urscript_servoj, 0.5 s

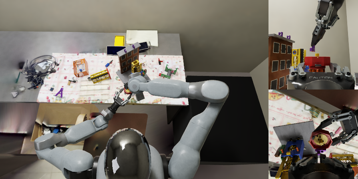R joints 54 61 -80 109 -26 23 -57, 513 10 211, 45 19 -87, -36 93 2, 7. L joints 27 -40 49 -100 -40 -39 -18, 497 13 153, 72 -65 22, -67 -74 -1, 65. Camera -1 -19 1221, 43 -1 -90, -2 -100 0
servoj([0.9363, 1.0572, -1.4005, 1.8945, -0.4503, 0.3999, -0.9908]) # right
rq_move(237) # right
servoj([0.4740, -0.7003, 0.8570, -1.7437, -0.6987, -0.6822, -0.3119]) # left
rq_move(91) # left

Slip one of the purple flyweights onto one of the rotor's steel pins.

servoj([0.9194, 1.0502, -1.4115, 1.9172, -0.5100, 0.3827, -0.9757]) # right
rq_move(255) # right
servoj([0.4740, -0.7003, 0.8532, -1.7433, -0.6980, -0.6839, -0.3110]) # left
rq_move(196) # left
